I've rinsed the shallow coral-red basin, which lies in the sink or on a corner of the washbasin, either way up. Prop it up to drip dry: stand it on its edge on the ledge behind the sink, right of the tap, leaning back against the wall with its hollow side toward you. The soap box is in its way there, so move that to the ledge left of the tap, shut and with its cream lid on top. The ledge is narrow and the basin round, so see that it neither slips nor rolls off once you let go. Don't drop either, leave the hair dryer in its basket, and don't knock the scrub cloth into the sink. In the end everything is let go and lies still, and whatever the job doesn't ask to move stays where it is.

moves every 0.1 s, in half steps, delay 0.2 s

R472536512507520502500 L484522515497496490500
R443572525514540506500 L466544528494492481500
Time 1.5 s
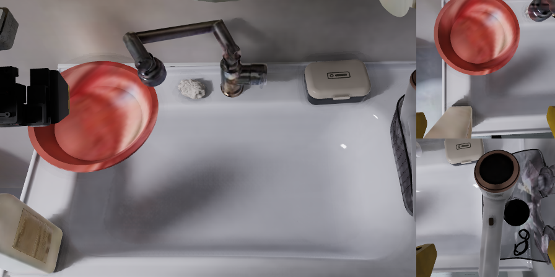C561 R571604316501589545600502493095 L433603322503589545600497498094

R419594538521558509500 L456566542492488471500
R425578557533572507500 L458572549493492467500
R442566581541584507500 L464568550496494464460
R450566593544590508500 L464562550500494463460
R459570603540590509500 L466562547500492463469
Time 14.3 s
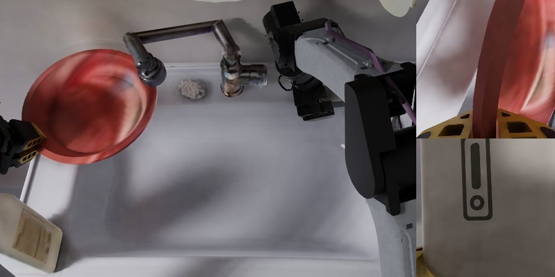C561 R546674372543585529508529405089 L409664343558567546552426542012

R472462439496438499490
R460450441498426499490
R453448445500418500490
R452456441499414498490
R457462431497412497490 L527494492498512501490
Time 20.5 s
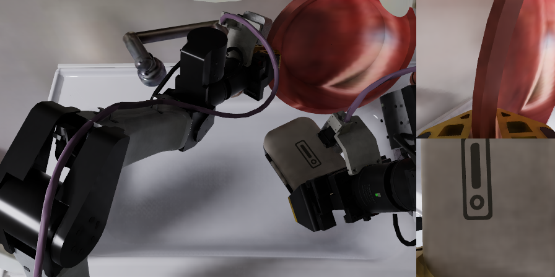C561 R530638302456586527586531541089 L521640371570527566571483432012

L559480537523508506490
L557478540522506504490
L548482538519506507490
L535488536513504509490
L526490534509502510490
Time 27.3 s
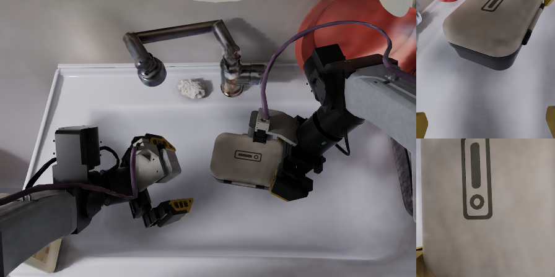C561 R516665324450585485514525596089 L477662321580550534532512406093

R471532500502432516490 L509488479495506491500
R482518487498452513490 L508488483496506493500
R491506476492470509490 L505492490496504495500
R501496466489486505490 L503496495
R502492470487492506490
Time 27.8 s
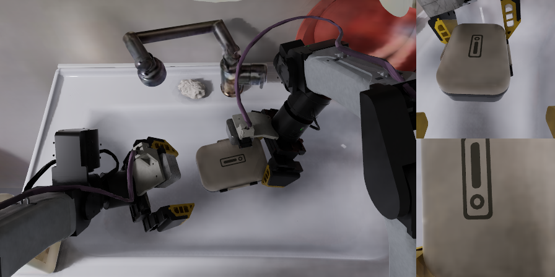C561 R510674331453584474475516595089 L478661318583548530529510405093

R501492475487496504490
R501494475487496504490 L499498504
R502494477488498503490 L499498504
R501496483490500503490 L499498504
R501498487492500502490 L499498504
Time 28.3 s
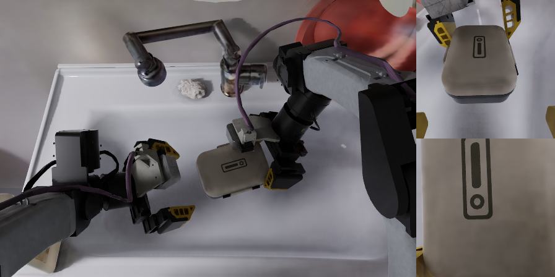C561 R510673329453583470470517594089 L479661317583547529528509404093

R500500494 L499498504
L499498502
L499498504
L499500502
L499500502
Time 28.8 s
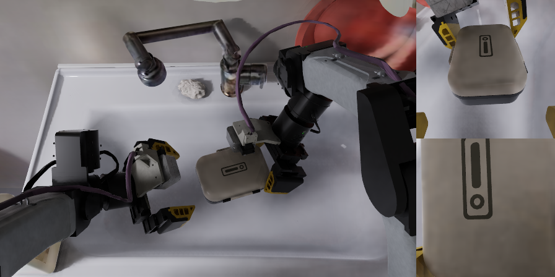C561 R510673326452581466469520593089 L479661317583547529528509404093

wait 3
L516512506
L534522509
L533526507
L533534505494496502500
L525534507495494504500
L526532509495494504500
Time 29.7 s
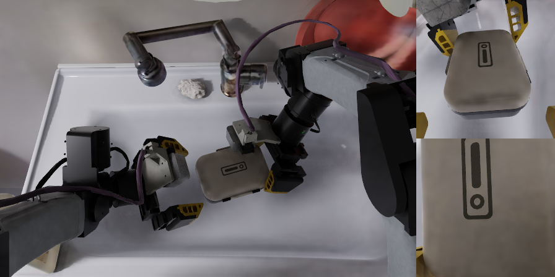C561 R510673327452581466469520593089 L483662319584546529527510404093

L518528505495496504500
L516526504497496503500
L513524502
L515526502
L515526502
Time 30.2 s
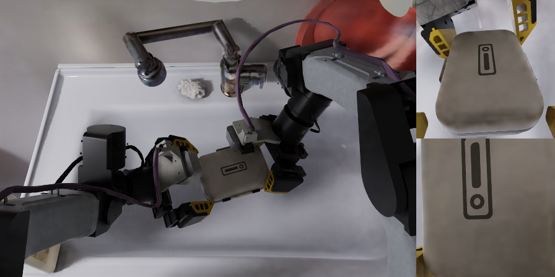C561 R510673327452581466469520593089 L487664320584546529527509404093

L515526502497496503500
L515524500497496503500
L508520500
L503518497
L501516496
